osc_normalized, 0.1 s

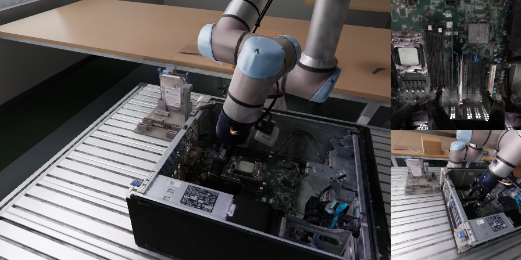R 455 -46 115, -1 -22 -98, 100 0 -1, 67. Camera 960 83 604, -76 -28 -59, -35 94 1

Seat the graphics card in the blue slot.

[0.006, -0.002, 0.174, 0.000, 0.000, 0.000, -0.48]
